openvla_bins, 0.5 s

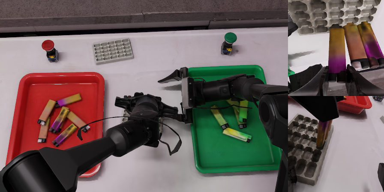R 57 8 925, -88 14 45, -6 -98 20, 100. L 7 10 863, 1 -25 97, -98 -19 -4, 22. Camera 871, 0 -43 -90

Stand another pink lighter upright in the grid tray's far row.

128 128 128 128 128 128 255 131 130 131 128 128 128 29
